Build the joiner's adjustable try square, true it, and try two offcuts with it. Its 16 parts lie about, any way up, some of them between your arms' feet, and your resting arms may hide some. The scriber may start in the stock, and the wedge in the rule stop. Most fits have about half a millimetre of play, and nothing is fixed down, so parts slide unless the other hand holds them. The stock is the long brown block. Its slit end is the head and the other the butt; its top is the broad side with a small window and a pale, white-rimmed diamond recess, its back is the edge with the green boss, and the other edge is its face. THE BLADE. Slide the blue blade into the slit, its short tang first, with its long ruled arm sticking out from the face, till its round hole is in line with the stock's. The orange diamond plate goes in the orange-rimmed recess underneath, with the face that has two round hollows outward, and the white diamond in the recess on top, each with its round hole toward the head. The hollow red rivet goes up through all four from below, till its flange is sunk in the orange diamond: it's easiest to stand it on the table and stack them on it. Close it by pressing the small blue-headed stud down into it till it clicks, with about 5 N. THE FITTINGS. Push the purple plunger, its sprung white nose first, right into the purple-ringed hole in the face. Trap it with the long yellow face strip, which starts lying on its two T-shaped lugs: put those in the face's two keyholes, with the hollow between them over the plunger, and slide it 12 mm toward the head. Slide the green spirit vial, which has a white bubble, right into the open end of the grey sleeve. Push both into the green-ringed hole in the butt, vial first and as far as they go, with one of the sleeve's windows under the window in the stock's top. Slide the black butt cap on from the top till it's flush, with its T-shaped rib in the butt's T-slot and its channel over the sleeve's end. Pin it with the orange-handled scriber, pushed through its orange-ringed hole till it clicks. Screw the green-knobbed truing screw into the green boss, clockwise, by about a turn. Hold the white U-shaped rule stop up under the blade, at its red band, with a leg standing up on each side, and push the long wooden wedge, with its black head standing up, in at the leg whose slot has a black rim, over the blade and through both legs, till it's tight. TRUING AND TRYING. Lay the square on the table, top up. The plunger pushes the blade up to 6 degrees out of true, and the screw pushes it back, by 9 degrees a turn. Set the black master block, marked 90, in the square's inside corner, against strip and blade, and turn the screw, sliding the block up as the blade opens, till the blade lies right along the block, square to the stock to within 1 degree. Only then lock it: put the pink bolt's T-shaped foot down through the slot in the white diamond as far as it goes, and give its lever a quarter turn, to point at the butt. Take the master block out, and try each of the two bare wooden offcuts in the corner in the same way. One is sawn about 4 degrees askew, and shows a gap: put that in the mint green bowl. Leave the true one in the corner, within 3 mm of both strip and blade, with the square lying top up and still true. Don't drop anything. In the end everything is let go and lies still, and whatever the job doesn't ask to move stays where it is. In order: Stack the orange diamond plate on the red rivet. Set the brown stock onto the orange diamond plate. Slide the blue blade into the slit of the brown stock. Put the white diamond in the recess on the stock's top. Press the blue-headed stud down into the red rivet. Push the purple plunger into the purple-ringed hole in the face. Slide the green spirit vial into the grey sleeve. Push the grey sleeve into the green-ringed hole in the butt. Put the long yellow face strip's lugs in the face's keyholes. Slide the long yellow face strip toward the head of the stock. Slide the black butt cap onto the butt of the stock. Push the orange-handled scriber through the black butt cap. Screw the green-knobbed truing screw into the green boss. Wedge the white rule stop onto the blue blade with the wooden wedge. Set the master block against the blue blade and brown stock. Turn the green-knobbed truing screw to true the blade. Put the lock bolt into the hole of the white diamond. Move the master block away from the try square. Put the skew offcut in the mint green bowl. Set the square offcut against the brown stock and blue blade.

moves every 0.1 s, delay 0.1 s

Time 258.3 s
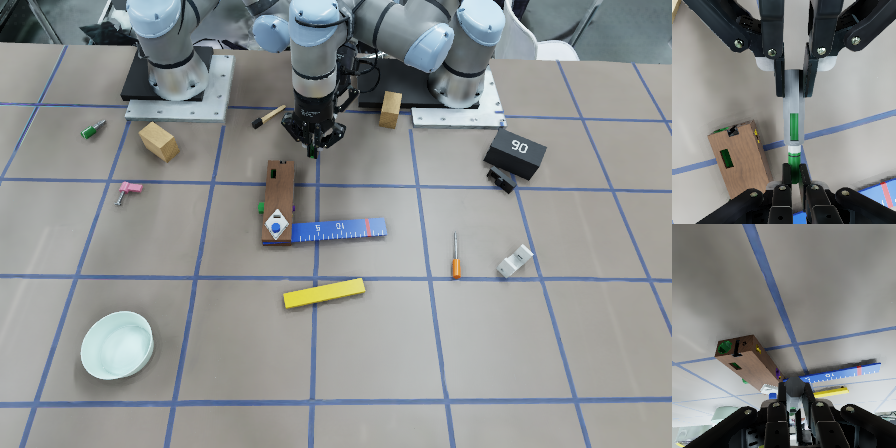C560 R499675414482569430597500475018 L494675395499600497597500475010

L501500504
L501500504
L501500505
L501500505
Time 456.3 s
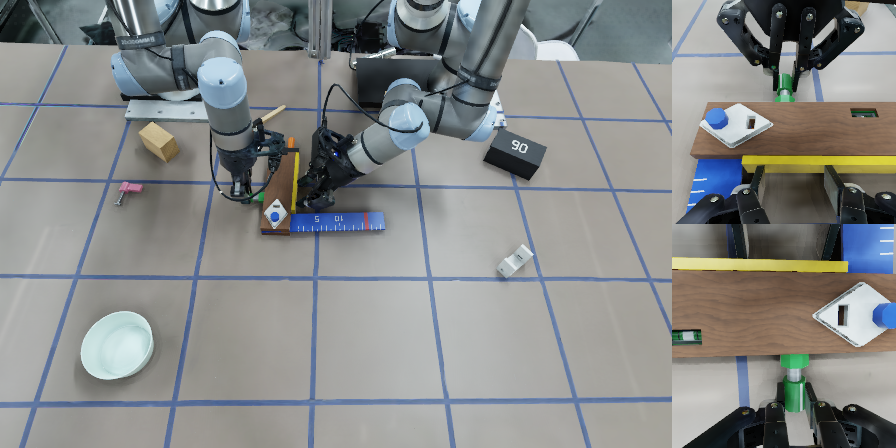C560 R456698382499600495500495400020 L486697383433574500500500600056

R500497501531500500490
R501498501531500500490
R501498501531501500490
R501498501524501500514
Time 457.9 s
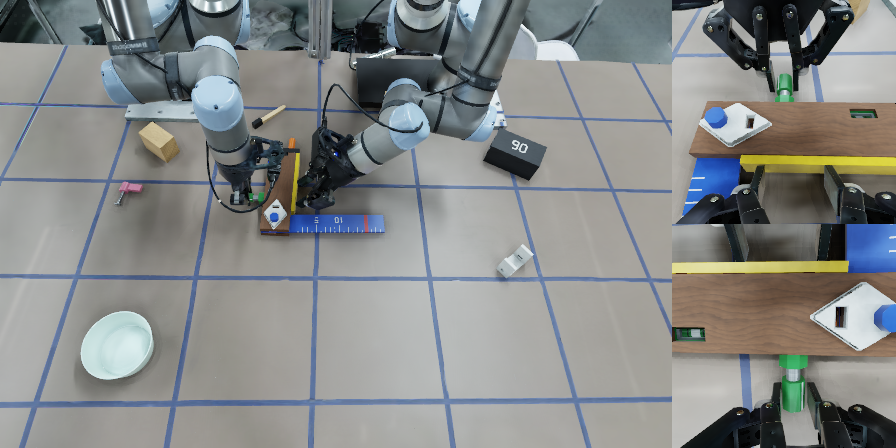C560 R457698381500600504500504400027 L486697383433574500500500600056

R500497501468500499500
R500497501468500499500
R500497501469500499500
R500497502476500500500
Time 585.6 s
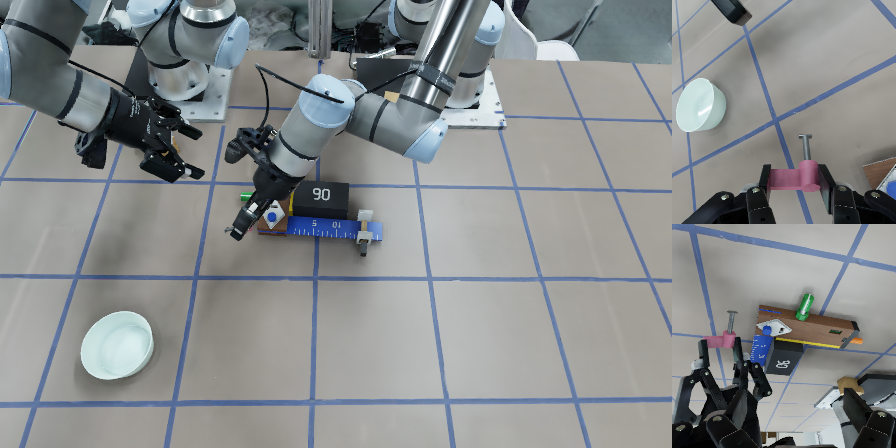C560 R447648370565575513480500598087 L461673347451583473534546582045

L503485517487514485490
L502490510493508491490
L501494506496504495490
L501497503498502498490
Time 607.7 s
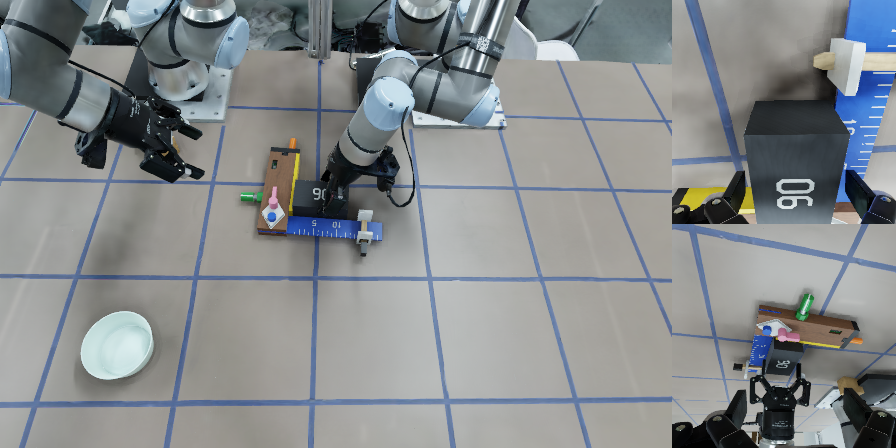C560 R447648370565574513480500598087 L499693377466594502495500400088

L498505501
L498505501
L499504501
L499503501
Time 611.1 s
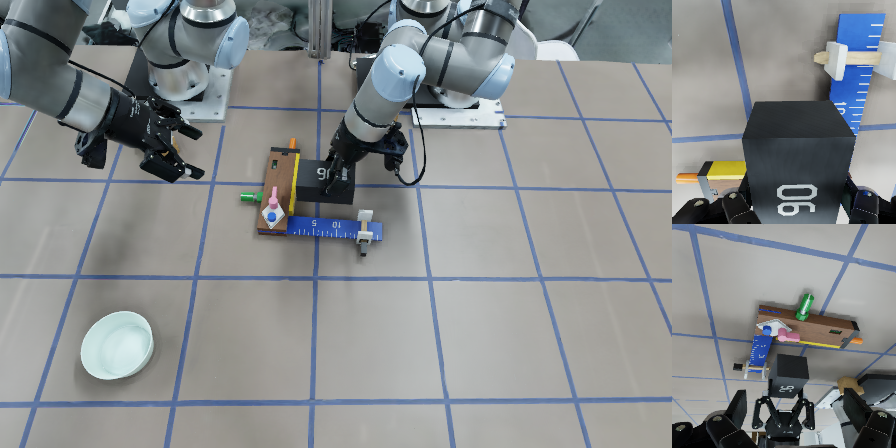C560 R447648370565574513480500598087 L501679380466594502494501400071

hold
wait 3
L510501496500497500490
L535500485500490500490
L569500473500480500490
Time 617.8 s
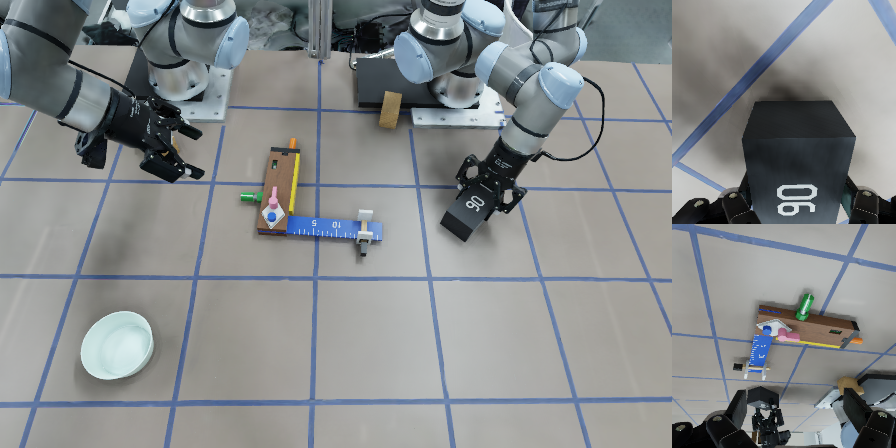C560 R447648370565574513480500598087 L583694373476594475573500431073

L500482500500500500513
L500465500
L500453500
L500447499
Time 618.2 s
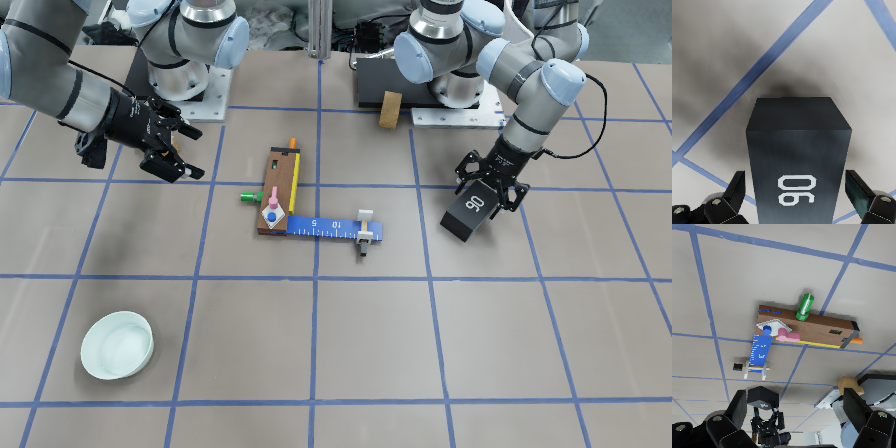C560 R447648370565574513480500598087 L583689373476594475573500431088

L500458500
L500471500
L500483500
L500491500
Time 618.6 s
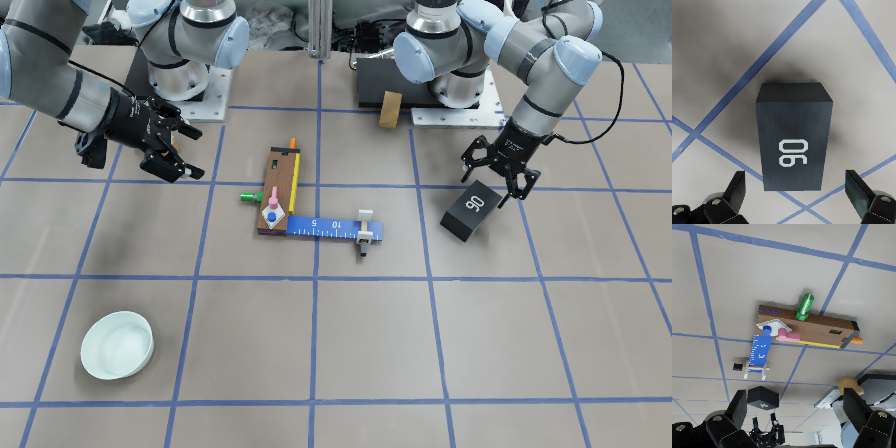C560 R447648370565574513480500598087 L583680373476594475573500431088

L500496500
L500498500
hold
hold
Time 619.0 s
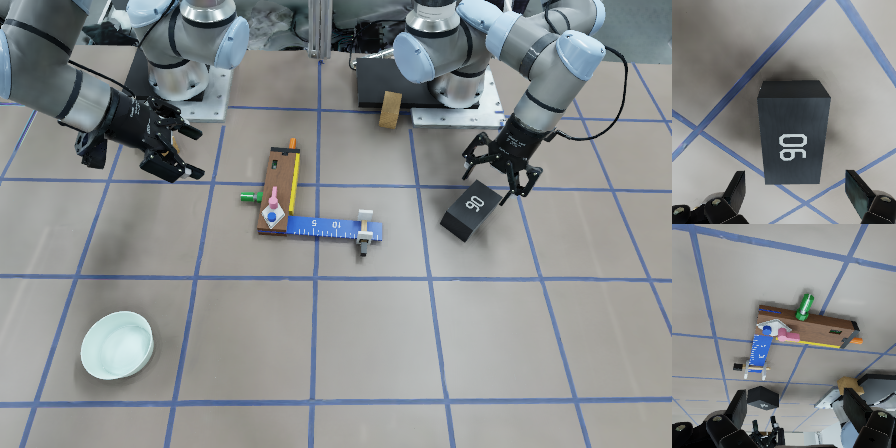C560 R447648370565574513480500598087 L583679373476594475573500431088

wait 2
R499502502
R496508508502501504500
R491517517505503509500
R485527528509506515500
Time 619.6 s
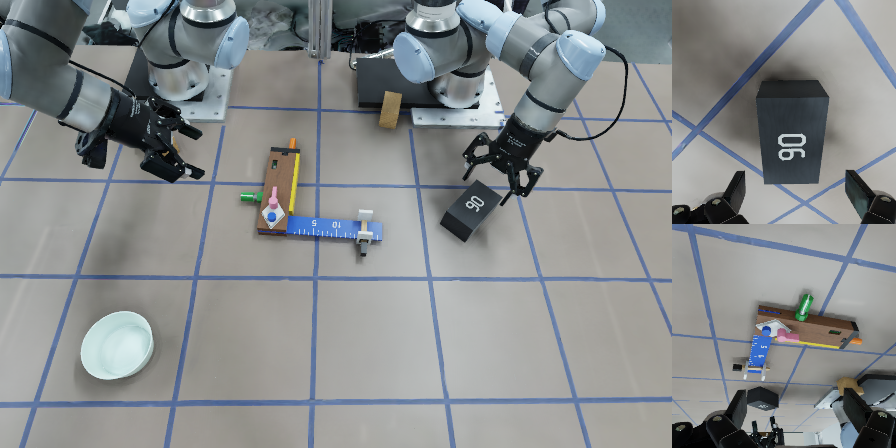C560 R446650371564575514481499598087 L583679373476594475573500431088

R478537539512509521500
R470545549515512527500
R462550556516515533500
R454553561516519538500
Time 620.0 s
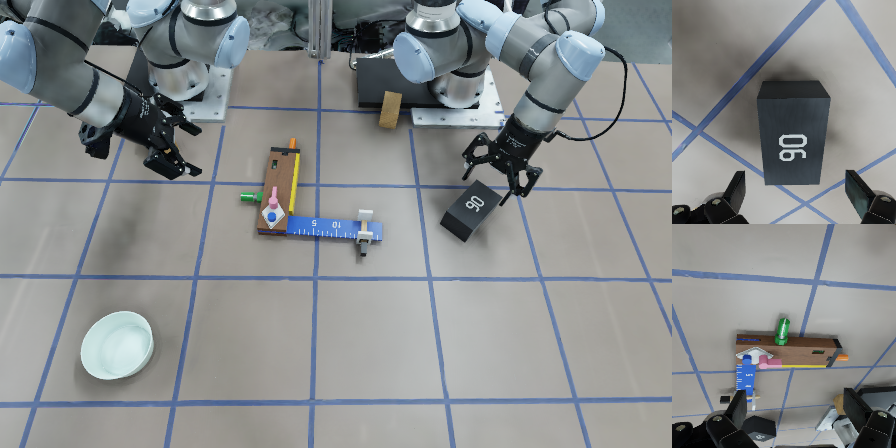C560 R442657379553583517488487598087 L583679373476594475573500431088

R447554563514522541500
R441552563511524544500
R437547561508526545500
R436541559505527545500
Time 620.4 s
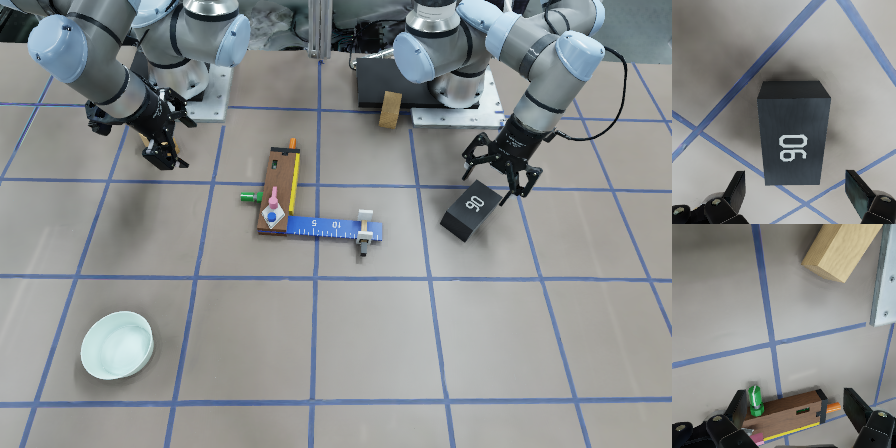C560 R430670395527594522511474596087 L583679373476594475573500431088

R436535554501528544500
R439528549498527542500
R444521543496525538500
R451515537494522533500
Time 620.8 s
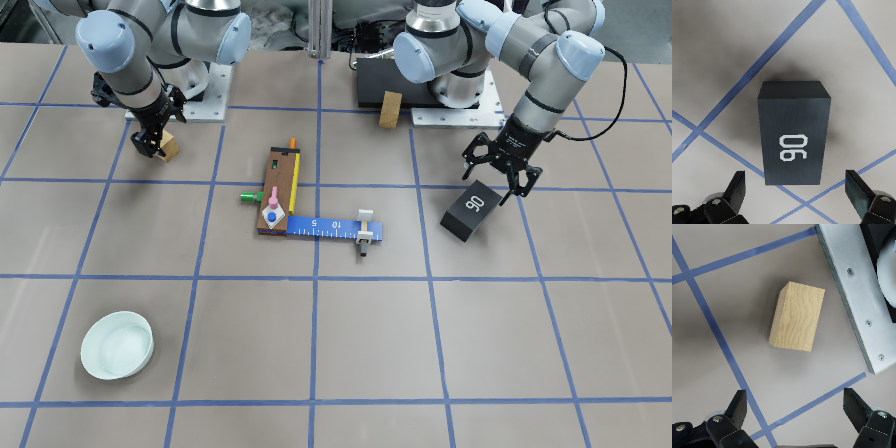C560 R415679408496597523541481589087 L583679373476594475573500431088

R460510530494518527500
R471506522495513520500
R481504514497508513500
R489502508498505507500
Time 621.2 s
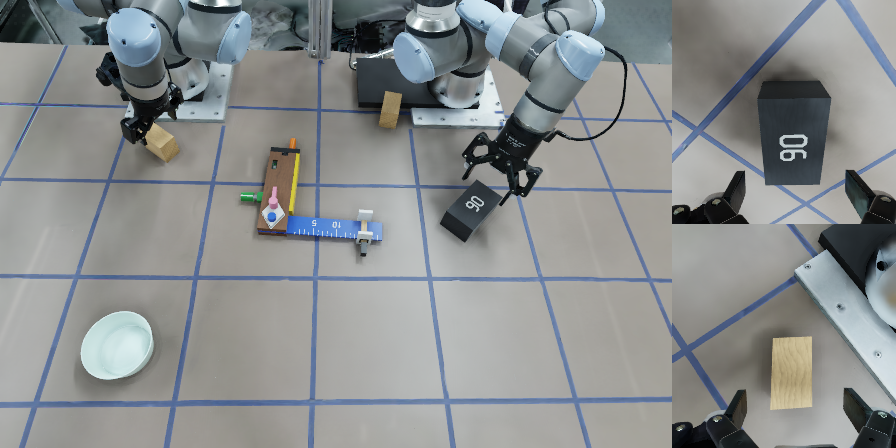C560 R405682416477595521558496582087 L583679373476594475573500431088

R495501504499503504500
R498501502
hold
hold
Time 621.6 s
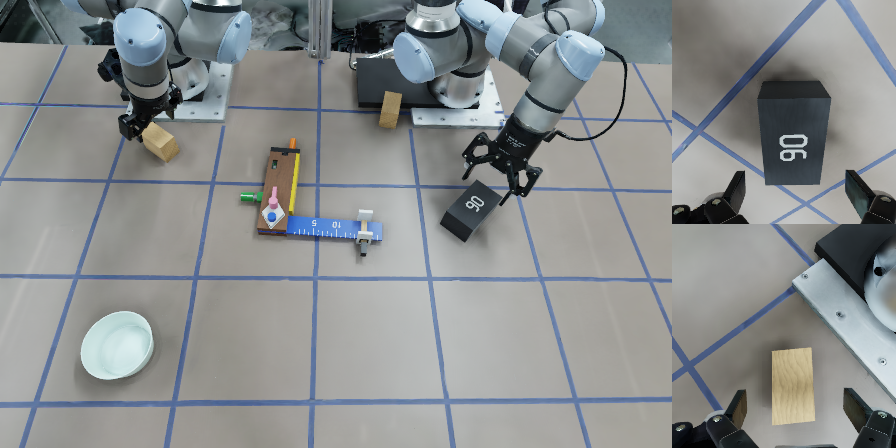C560 R403683417473594521561500580087 L583679373476594475573500431088

hold
hold
hold
R500503500500499500477
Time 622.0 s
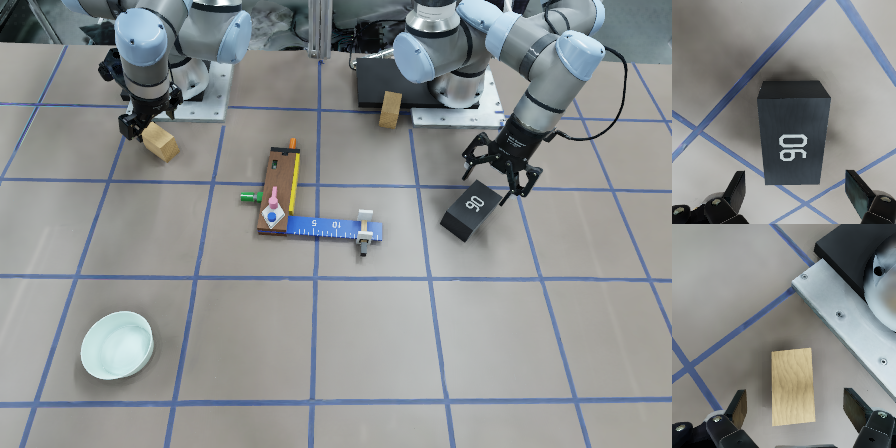C560 R403683417472594520561501579087 L583679373476594475573500431088

R500506500500500500477
R500506500500500500477
R500508500
R500509500500500500491
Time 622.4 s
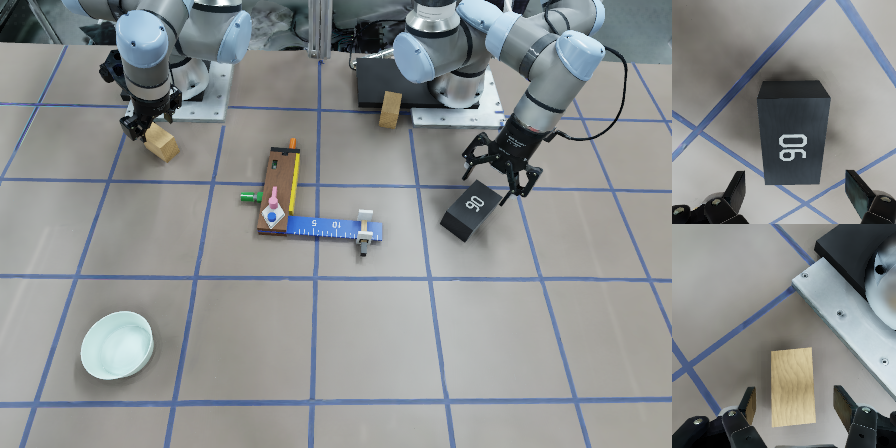C560 R403684417472594520561501579063 L583679373476594475573500431088

R500509499
R499509500
R499508500
R499507500
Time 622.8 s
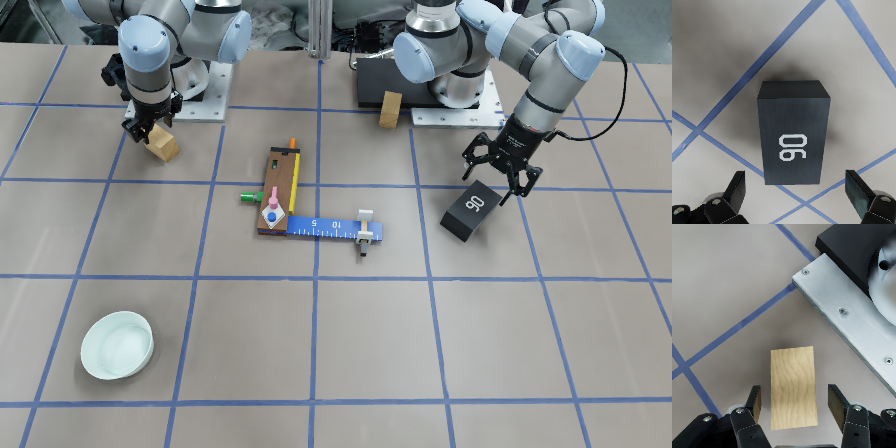C560 R403686417472594520561501579064 L583679373476594475573500431088

R499507500
R499506500
R499506500
R499505501
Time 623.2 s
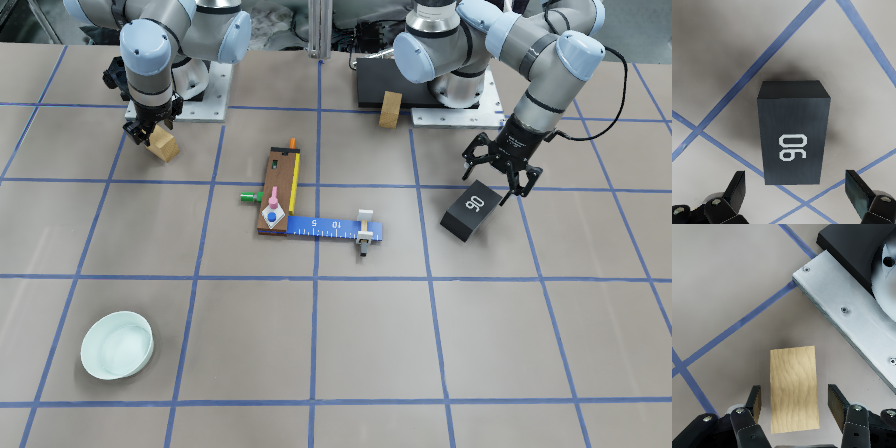C560 R403688417472594520561501579064 L583679373476594475573500431088

R499505501
R498504501
R498504501
R499503500
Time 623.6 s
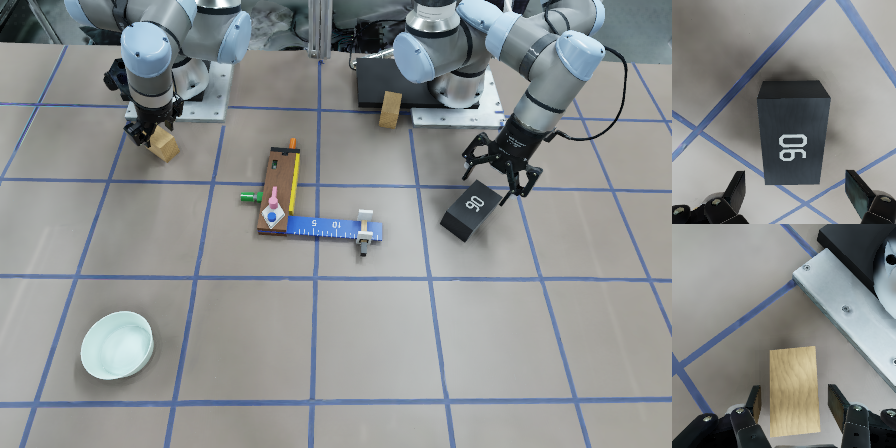C560 R402689418472594520561501579064 L583679373476594475573500431088

R499503500
R499503500
R499503500
R498504501
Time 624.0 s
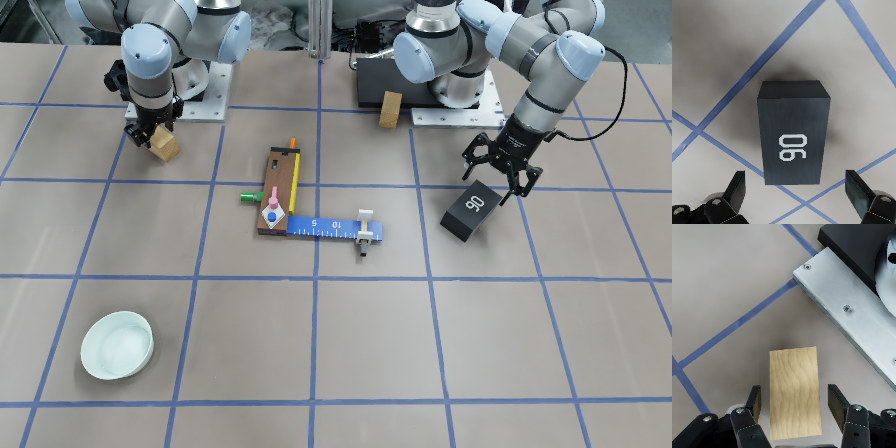C560 R402690418472594520561501579064 L583679373476594475573500431088

R498504501
R498504501
R499504501
R499503500
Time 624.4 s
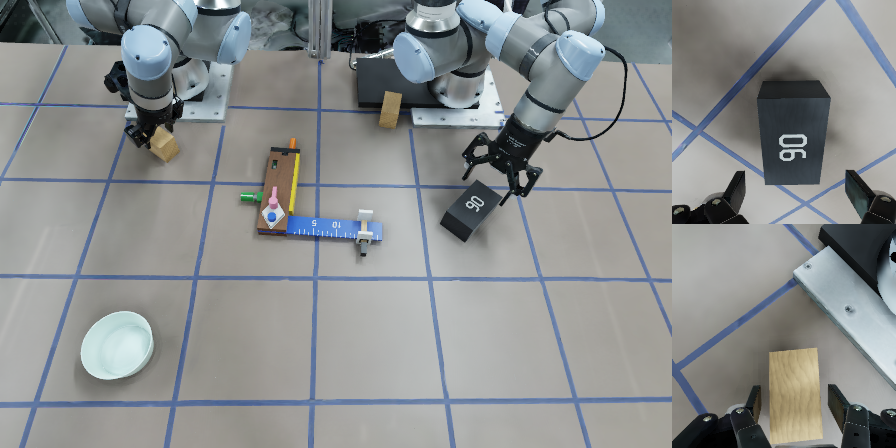C560 R402691418472594520561501579064 L583679373476594475573500431088

hold
hold
hold
hold
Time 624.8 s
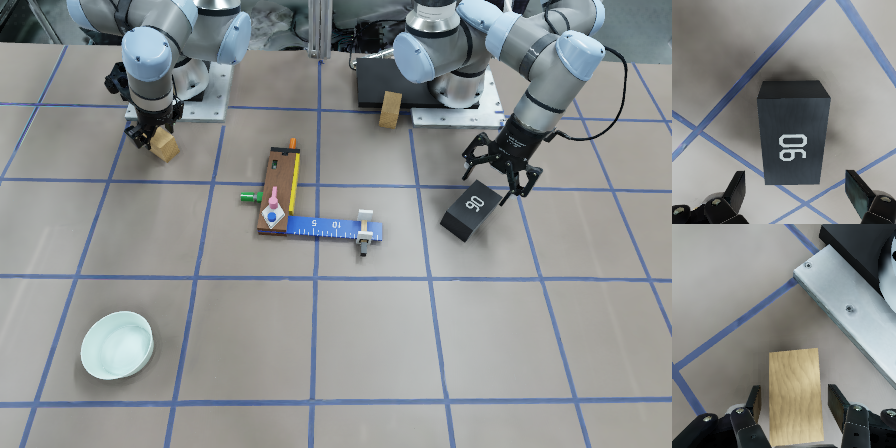C560 R402691418472594520561501579064 L583679373476594475573500431088

hold
R500499500500500499460
R500499500500500500460
R500500500500500500460
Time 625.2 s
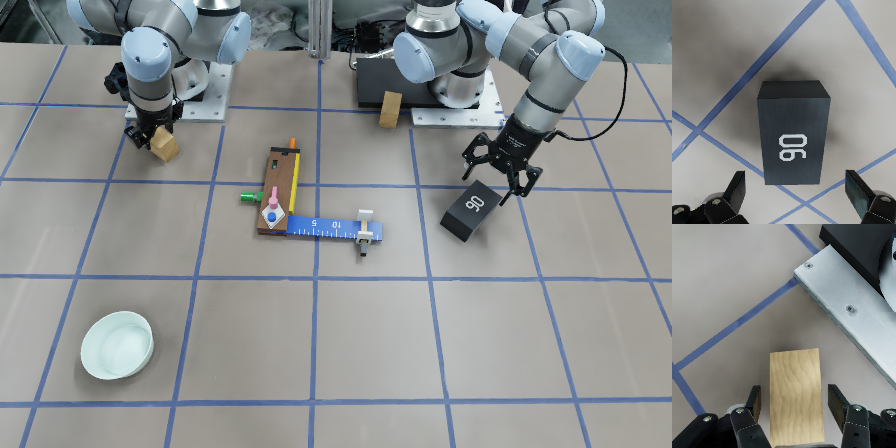C560 R401691418472594521561500579063 L583679373476594475573500431088

hold
R500500500500500500460
R500498500500500500460
R500498500500500500460
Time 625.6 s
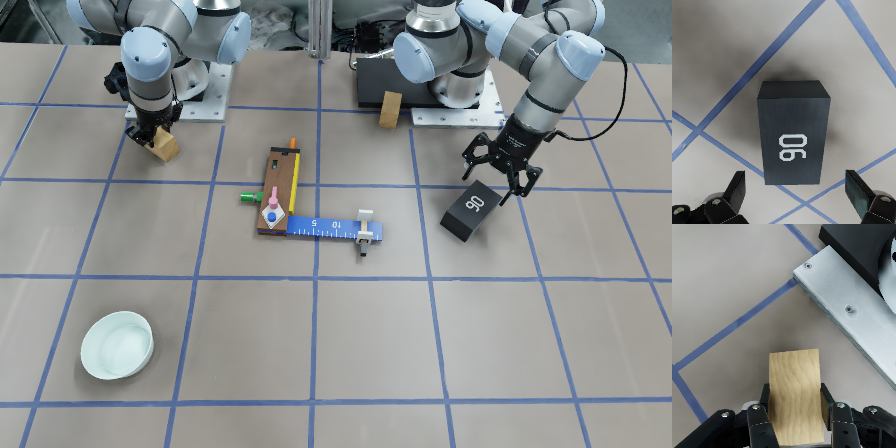C560 R402691418473594521561500579045 L583679373476594475573500431088

R500498500500500500460
hold
hold
hold
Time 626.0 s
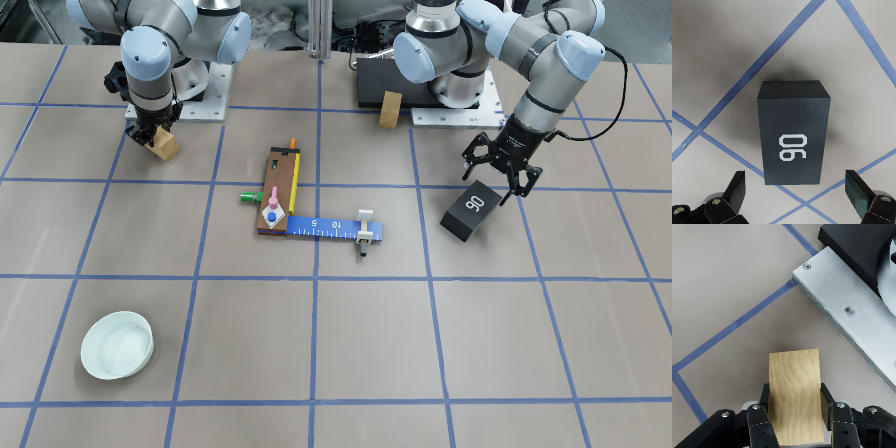C560 R402691418473594521561500579045 L583679373476594475573500431088

hold
R500484499
R500470499
R500456499
R500447500
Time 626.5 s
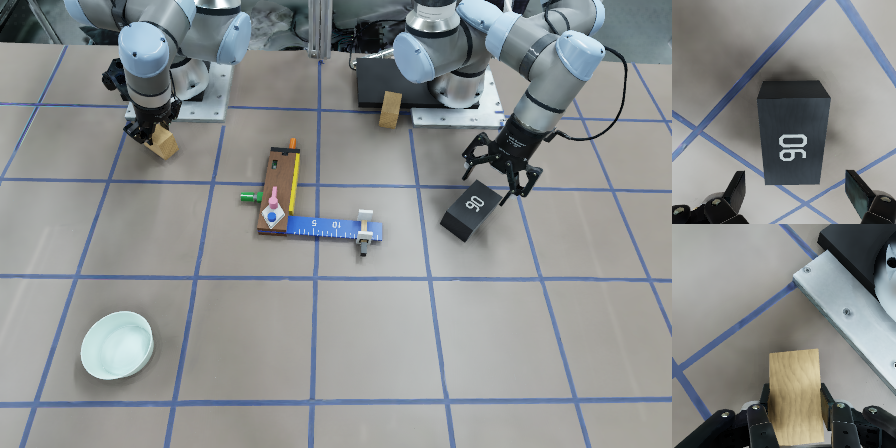C560 R401686418473594521561500579045 L583679373476594475573500431088

R501457500
R501469501
R501482501
R501491501
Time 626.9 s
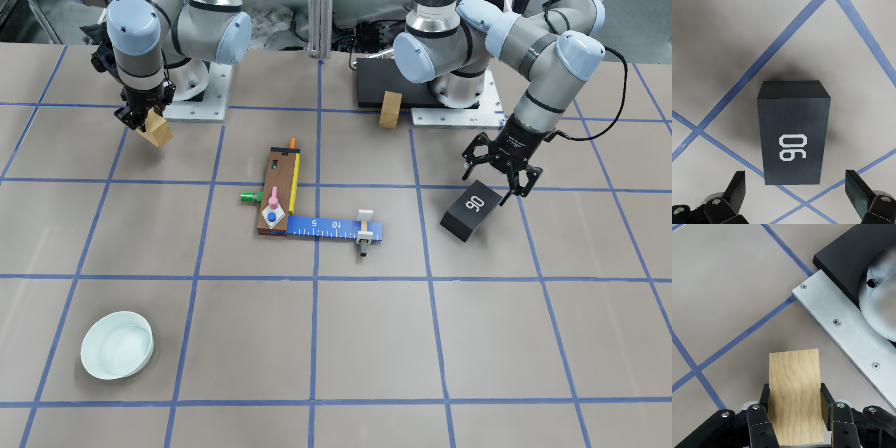C560 R402677418473594521561500579045 L583679373476594475573500431088

R500496501
hold
hold
hold
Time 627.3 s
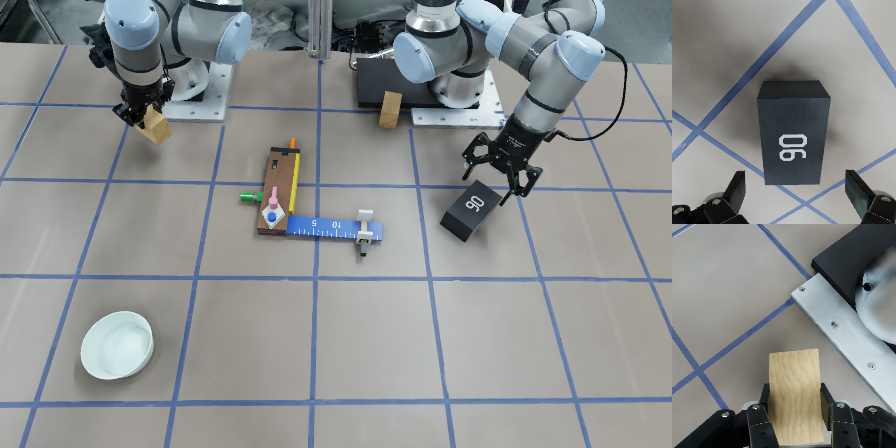C560 R402675418473594521561500579045 L583679373476594475573500431088

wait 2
R501501498500499500490
R504499492500494499490
R509498484500487498490
R516495474499478497490
R525492464499468496490
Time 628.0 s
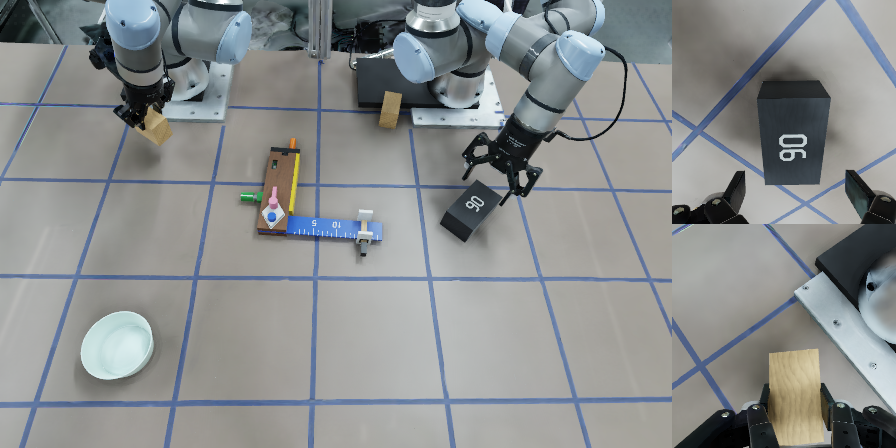C560 R403675416472594519555500583045 L583679373476594475573500431088

R535490454499459495490
R546488447499451495490
R558487442500444495490
R570487440500438496490
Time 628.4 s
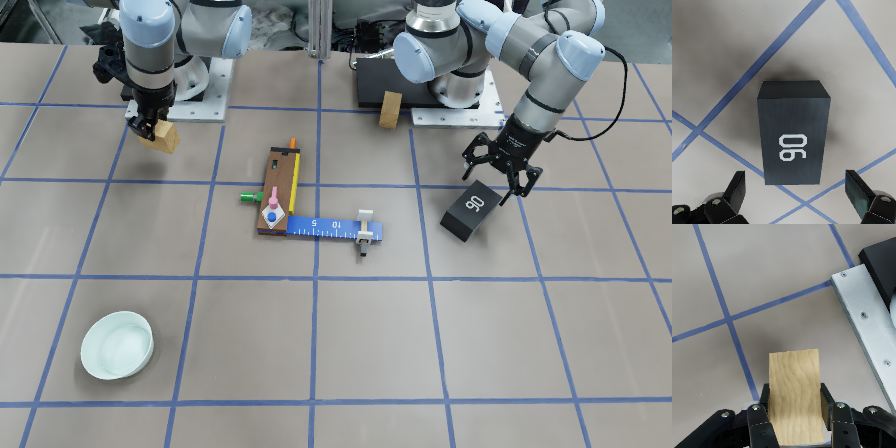C560 R410673406471595509529499596045 L583679373476594475573500431088

R583487440500433497490
R595487443499430497490
R605488449499428498490
R614489457498428499490
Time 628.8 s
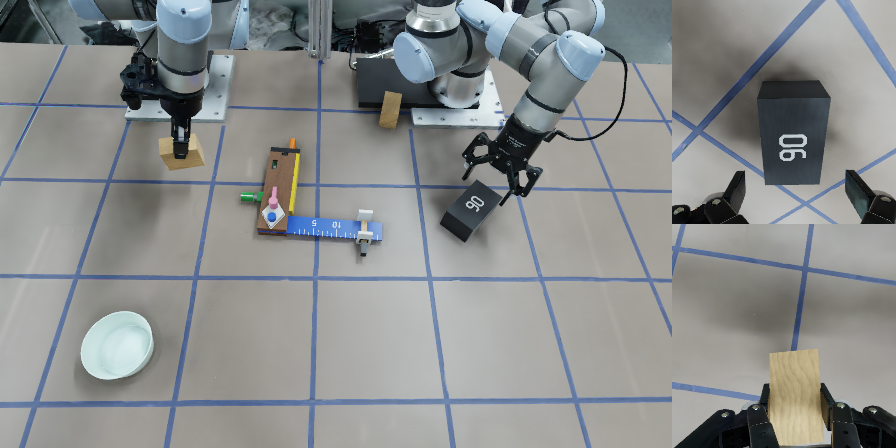C560 R428670391473596494475499597045 L583679373476594475573500431088

R619490466498429500490
R621492476497431501490
R620493485496435502490
R614494494496440502490
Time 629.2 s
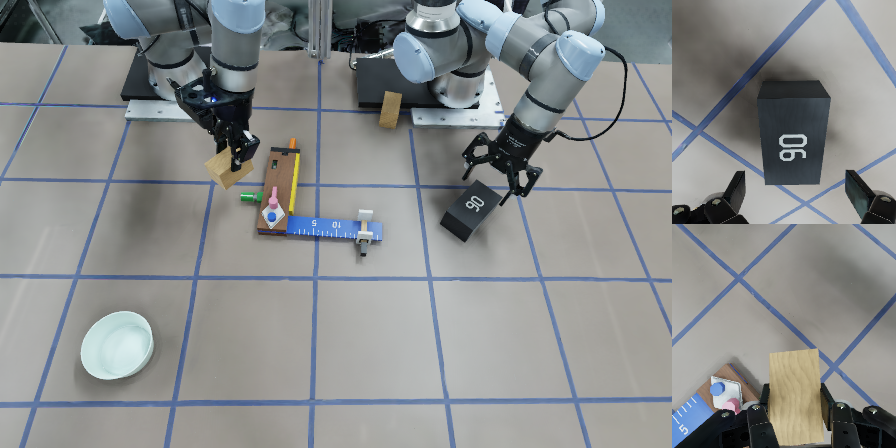C560 R459667381484596477420501561045 L583679373476594475573500431088

R605495501496446502490
R592497506496454502490
R575498508496463502490
R555499508497473502490
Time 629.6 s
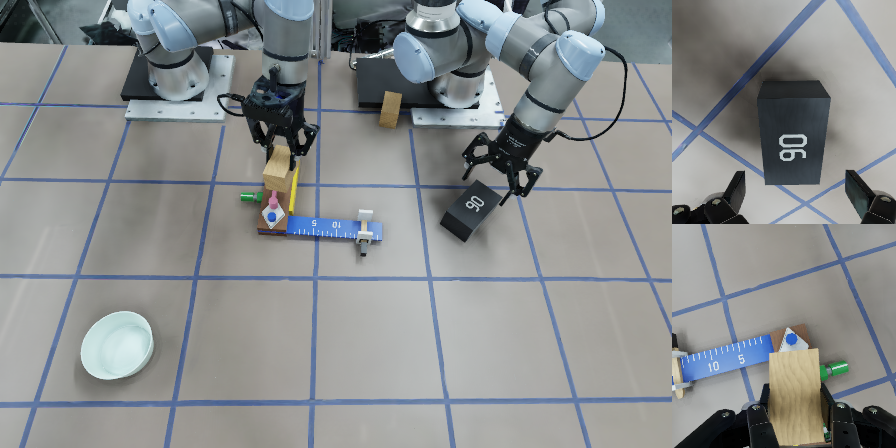C560 R483666381494595469402501521045 L583679373476594475573500431088

R536499506498482501490
R521500504499490501490
R511500502500495500490
R506500501
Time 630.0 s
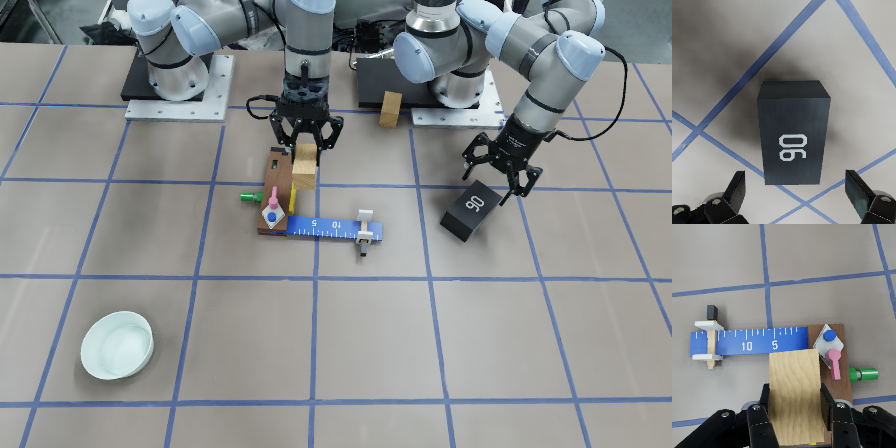C560 R491665382498594467400500507045 L583679373476594475573500431088

R503500501
R502500501
hold
hold
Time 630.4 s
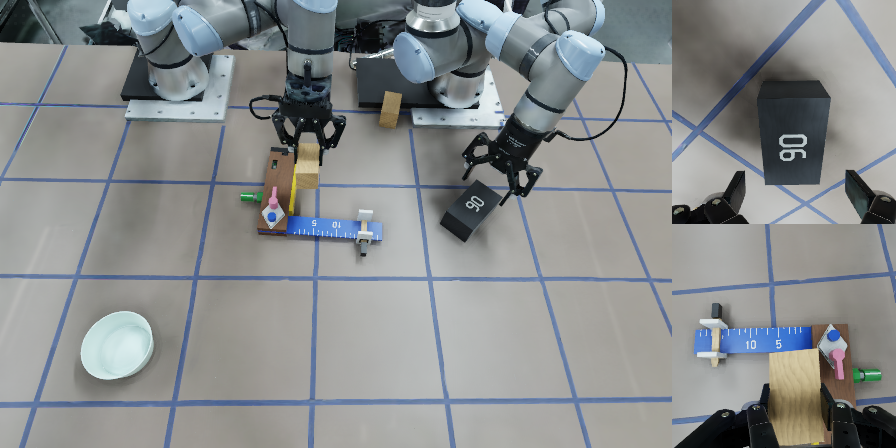C560 R492665382498594467400500506045 L583679373476594475573500431088

R501514499
R501541498
R500567499
R498574501
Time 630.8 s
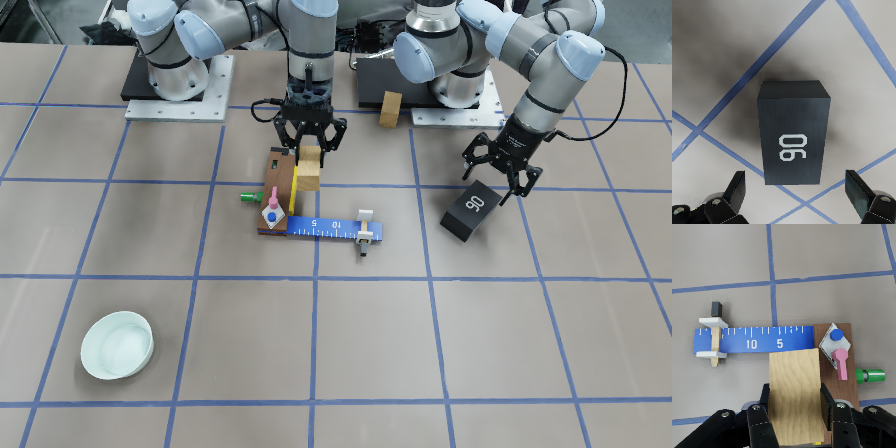C560 R493671382498594467400500506045 L583679373476594475573500431088

R497559501
R497539502
R497521501
R498511501
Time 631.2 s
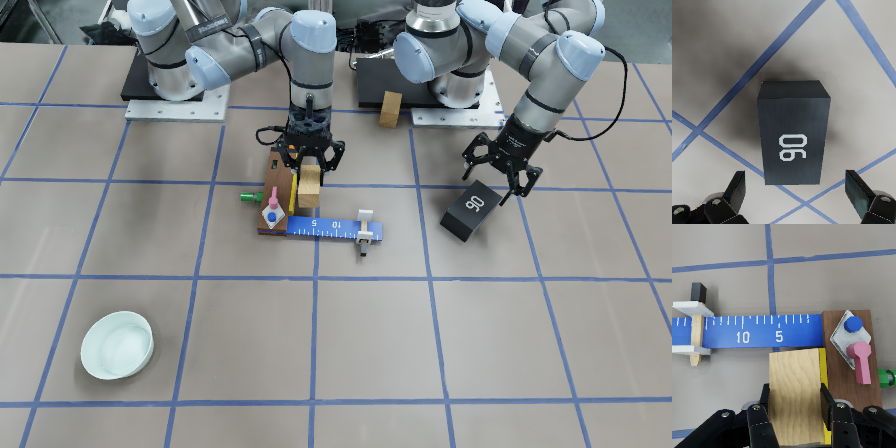C560 R492684382498594467400500506045 L583679373476594475573500431088

R498505500
R499503500
hold
hold
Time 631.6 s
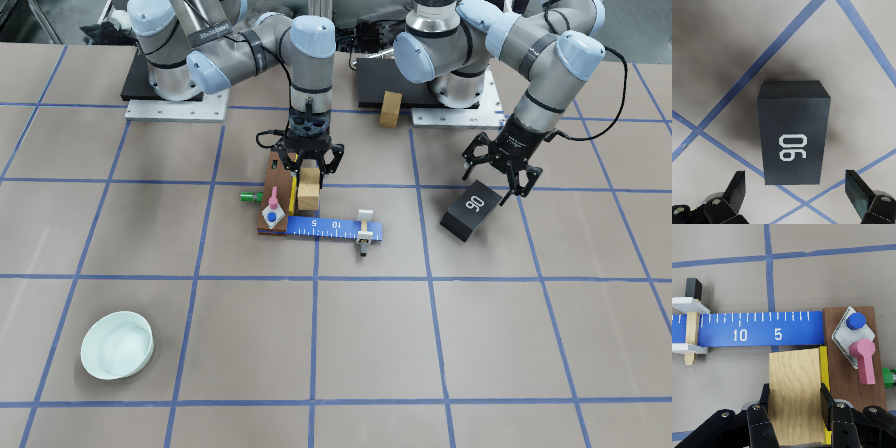C560 R492685382498594467400500506045 L583679373476594475573500431088

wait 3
R499500499
hold
R498501499
R498502499
R498503499
R499503498
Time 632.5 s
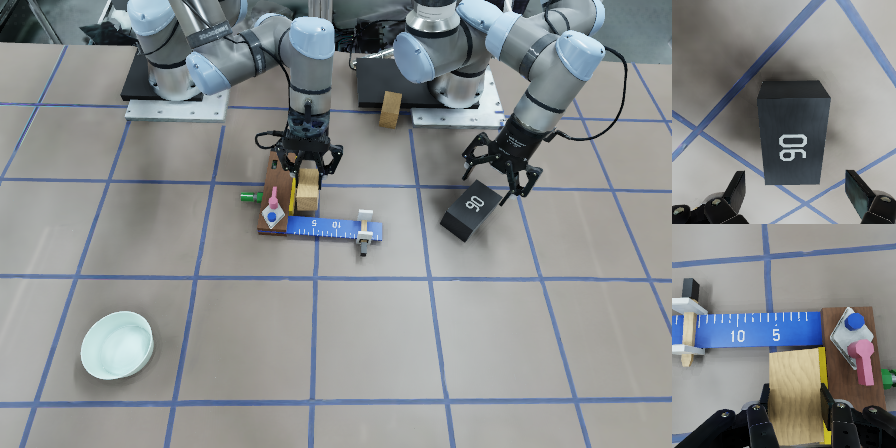C560 R492686382498594467400500506045 L583679373476594475573500431088

R499503499
R499503499
R499504499
R499504499
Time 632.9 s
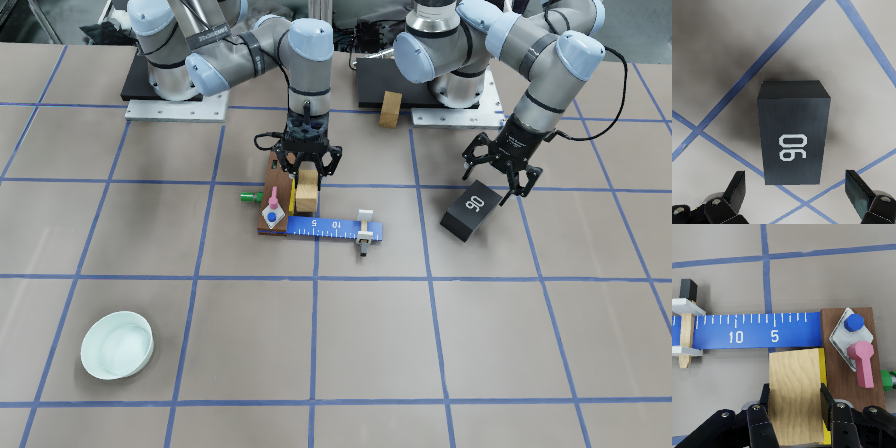C560 R491686381498594467400500506045 L583679373476594475573500431088

R499504498
R499504498
R498504498
R499503499
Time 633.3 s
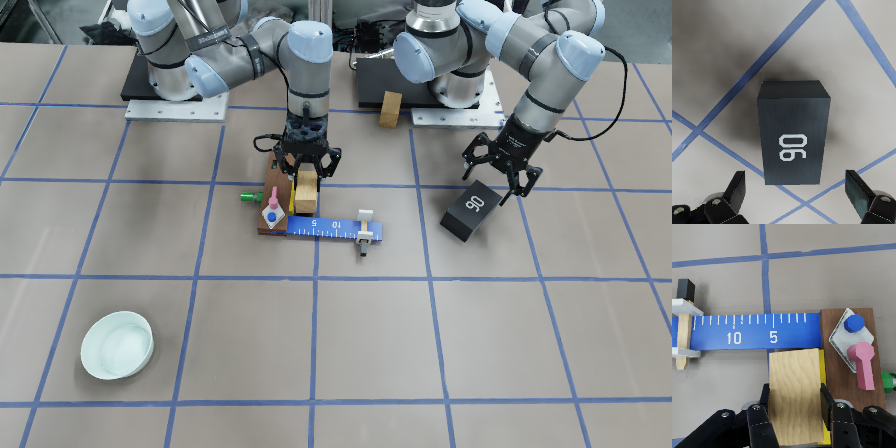C560 R491687381498594467400500506045 L583679373476594475573500431088

R499504499
R499504499
R499504499
R499504499
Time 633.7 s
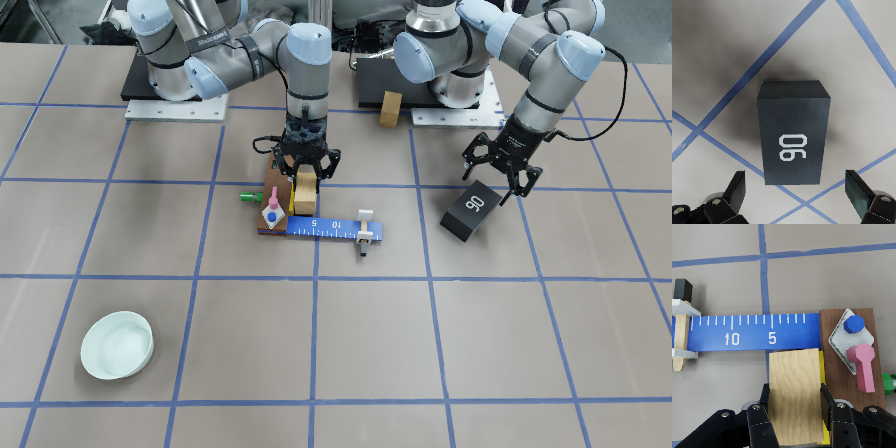C560 R490688380498594467400500506045 L583679373476594475573500431088

R499504499
R499504500
R500504500
R500504500
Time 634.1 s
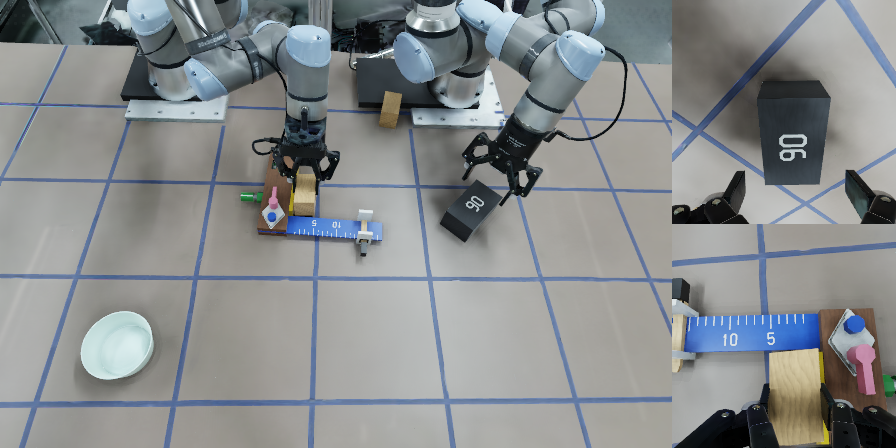C560 R490689380498594467400500506045 L583679373476594475573500431088

R500504500
R500504500
R500505500
R500505500
